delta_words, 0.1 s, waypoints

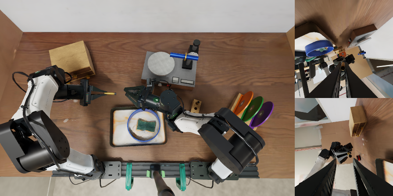R -83 612 243, -92 5 38, 0 99 -12, 39. L -185 627 245, 81 55 18, 6 -38 92, 9. Camera 786, 0 94 34, 100 0 0

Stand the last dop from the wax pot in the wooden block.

R left 5 down 14 near 4 tipnear 3 open 3 L right 12 near 5 tipnear 3 ccw 1 tipright 4 close 9
